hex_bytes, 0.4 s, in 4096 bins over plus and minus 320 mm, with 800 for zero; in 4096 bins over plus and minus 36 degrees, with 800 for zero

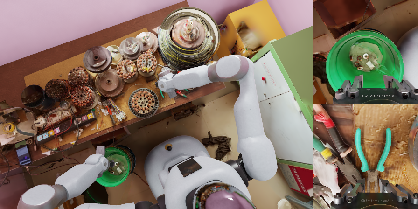R 23 1306 354, -13 96 26, -90 0 -44, 27. L -285 1318 -145, -1 100 -9, 100 1 -1, 40. Camera 1735, 0 99 16, 100 0 0

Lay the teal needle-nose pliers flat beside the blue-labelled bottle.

7FE7FE8027EE7EF803FFF8008008008008008009A5
